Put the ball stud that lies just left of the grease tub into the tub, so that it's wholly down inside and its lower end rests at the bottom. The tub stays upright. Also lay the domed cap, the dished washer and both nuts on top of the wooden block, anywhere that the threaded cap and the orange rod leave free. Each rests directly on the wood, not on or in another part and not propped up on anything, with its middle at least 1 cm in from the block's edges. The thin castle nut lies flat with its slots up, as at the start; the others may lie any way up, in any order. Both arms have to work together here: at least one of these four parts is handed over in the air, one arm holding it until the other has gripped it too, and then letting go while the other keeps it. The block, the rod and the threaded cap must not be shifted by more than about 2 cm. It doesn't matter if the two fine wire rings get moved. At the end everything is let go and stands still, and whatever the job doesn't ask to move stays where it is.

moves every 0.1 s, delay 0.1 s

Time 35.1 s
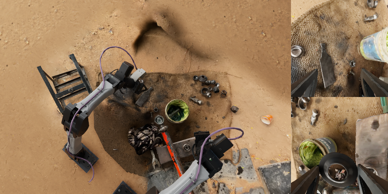C575 R567718259510592539517537408053 L492737330561578514564462433063

R541521475478495479500 L484546522507494524500
R536529479478495480500 L483547522507494524500
R531535482479496482500 L483545521506494523500
R522530487484498487500 L485537515504495518500
R518523493490499490500 L485535514503495517500
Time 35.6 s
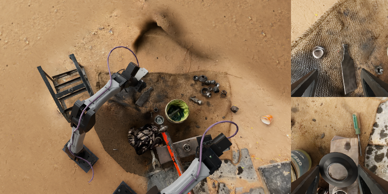C575 R577727250528595517529509405053 L490748338541587527573486433063

R514519499495500493500 L485532513503496516500
R509521501497501495500 L487532513503496516500
R507518501498501497500 L488531508501497514500
R506515502498501497500 L488530505499497511500
R505511502499501497500 L489527504498498509500
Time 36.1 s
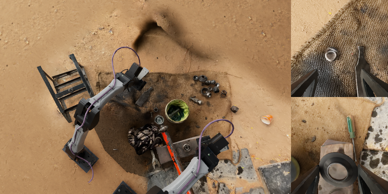C575 R580734248532594513530503405053 L488753343529589534576500435063

R504513501498501497500 L490526505498498507500
R502513501498501498500 L490526506498498506500
R503510502498501498500 L490527506497498506500
R503510502 L491527506497498505500
R502509502 L492524506497498505500
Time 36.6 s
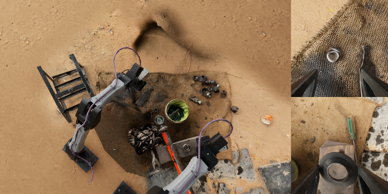C575 R580736249533594513531503405053 L488756344527590535576502435063

R501510501 L491522504497498505500
R501508501 L491519504498498504500
R501508500 L490519502497498504500
R502508500 L490519502497498504500
R502508500 L489519502497497504500
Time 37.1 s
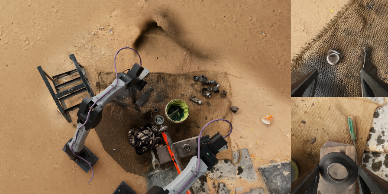C575 R580736249533593513531503405053 L488757345527590535576503435063

R501507500 L491517501497498504500
R501506500 L493512500498498503500
R501505499 L497505499
R501503499
L501498499
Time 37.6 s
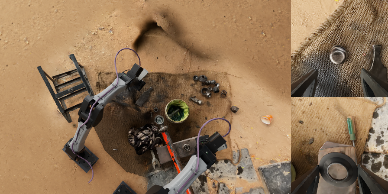C575 R580738249534593511531500405053 L486762345522592533577504436063

L501498499
L501498499
L501498500
L501498500
L501498500
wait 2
R500504501 L503510503
R499507501 L505518506
R500507501 L505521507
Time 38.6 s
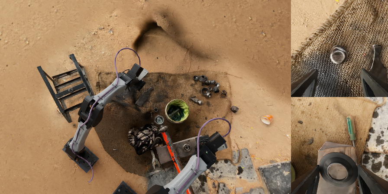C575 R580739249534593511530500405053 L486762346522592533577504436063

R500507502 L505526507
R501506503 L504523506
R501506503 L506518507
R500506503 L505514507
R501505504 L505512507
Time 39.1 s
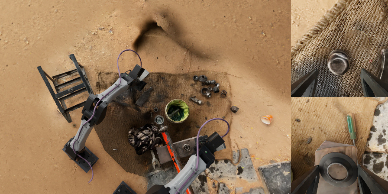C575 R580742249534593511530500404053 L487769347521592532577504436063

R500505504 L504512506
R500505503 L504513506
R499505503 L504512505
R500505504 L503510504
R500505504 L502507502
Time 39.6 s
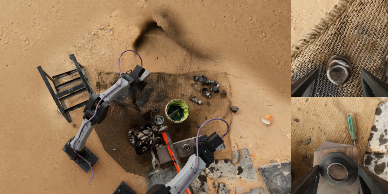C575 R580744249534593511529500404053 L488772349522592532577504436063

R500504504 L502505502
R499503503 L502505502
R499501503501499499514 L501505502501501500495
R499501503501499499511 L501505501500501500495
R499500503500499499506 L501504500500501500492
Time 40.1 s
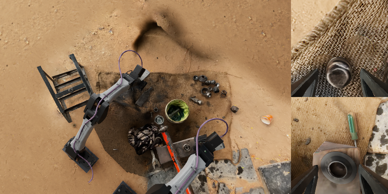C575 R580745249534593511529500404061 L488773349522592533577504436060

R500496504 L501502500500500500492
R500496503 L501500500500500500492
R500497503 L500499500500500500492
R500497503 L500499501500500500492
R500497503 L500500500500500500492
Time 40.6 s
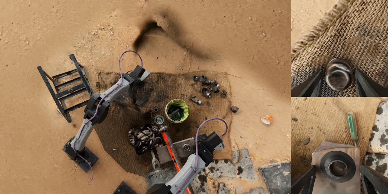C575 R580745249535593510530500404065 L489774349522592533577504436046

R500497501 L500500500500500500492
R501498499 L499500499500500500492
R501498499 L499500499500500500492
R501498499 L499500499500500500495
R501498499 L499501499500500500495
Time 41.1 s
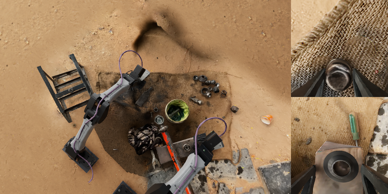C575 R580745250535593511530500405065 L489774349522592533577504436039

R501498499 L499501499500500500506
R501498499
R500498500
R500498500
hold
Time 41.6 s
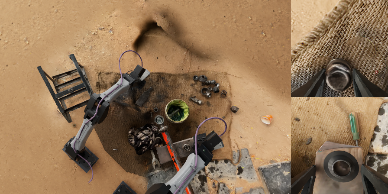C575 R580745250535593511530500405065 L489774349523592533577504436039

R501498500
R500498500
hold
hold
hold
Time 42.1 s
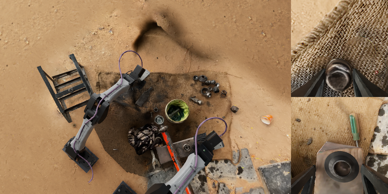C575 R580745250535593511530500405065 L489774350523591534577504436039

R499490499 L499493498
R499480499 L498486497
R500465499 L497473494497501497500
R499455499 L497461492495502493500
R496455498501500502500 L498449490493503488500
R493459496501500503500 L502439492493503482500
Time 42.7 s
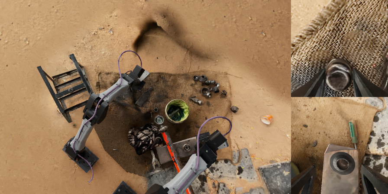C575 R582733252537592513530502405065 L487772347523593529577501436039

R487469497506501507500 L506435492494504479500
R484475499512502511500 L509437489493504478500
R479478503518503513500 L513442484493505479500
R477474507522504514500 L514446480492505479500
R472474514524503514500 L514448477491505479500
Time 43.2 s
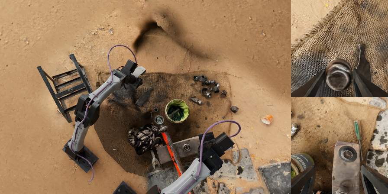C575 R578721253530592524529516406065 L487757344542589520573480435039

R468480518524503516500 L514447477491504478500
R466490520523502519500 L514446477492504477500
R469494522523502519500 L515445477492503477500
R470493524522502520500 L517445477493504476500
R471490524522502521500 L519444478494504476500
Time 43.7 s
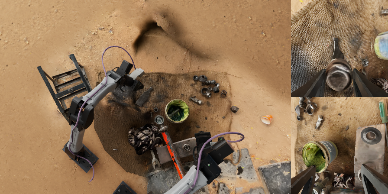C575 R565714259511586549519547414065 L489747333561579505564455438039

R471487524521501522500 L519445477494504475500
R470487523519501523500 L519445477494504475500
R469488522517500524500 L520445476494504475500
R468488522515500526500 L521445475495504475500
R467490521513499527500 L521444475495504475500
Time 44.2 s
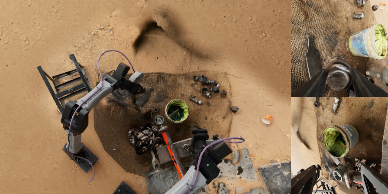C575 R557710266493576565505565424065 L492739324575566497553437444039

R467492521511499529500 L521444474495505474500
R466495521508498530500 L523442473495505474500
R466497523506497532500 L522443473496506474500
R466500522503497533500 L522442473496506474500
R466502520502497534500 L522441474496506474500
